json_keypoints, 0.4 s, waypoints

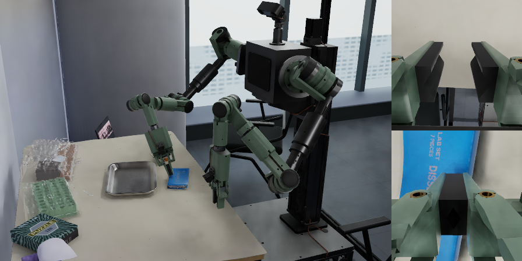R 450 14 37, -20 41 -89, 93 -20 -30, 0. L 408 446 110, 0 -1 -100, 0 -100 1, 24. Camera 943 1675 858, -32 -88 -34, -94 35 0
{"right": {"points": [474.4, -36.1, 143.1, 440.8, 15.5, 39.6, 459.5, 11.5, 33.5]}, "left": {"points": [408.1, 447.7, 230.4, 408.5, 424.5, 110.6, 408.4, 468.5, 110.1]}}

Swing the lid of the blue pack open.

{"right": {"points": [470.0, -33.4, 143.1, 435.7, 17.3, 39.4, 454.3, 13.2, 33.2]}, "left": {"points": [408.0, 448.7, 230.6, 408.4, 424.5, 110.8, 408.4, 470.9, 110.4]}}
